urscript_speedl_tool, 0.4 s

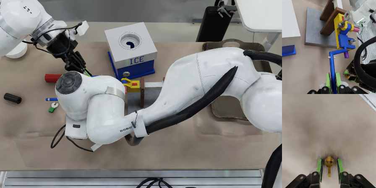R -166 840 327, 1 100 0, -76 1 -64, 32. L -179 704 487, 60 70 -38, 5 -51 -86, 10. Camera 858, 1 86 51, 100 -2 0

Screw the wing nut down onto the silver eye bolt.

speedl(in_tool([0.002, -0.002, 0.005, -0.02, -0.01, -0.01]), a=5) # right
rq_move(159) # right
speedl(in_tool([0.000, 0.000, 0.000, 0.00, 0.00, 0.00]), a=5) # left
rq_move(255) # left
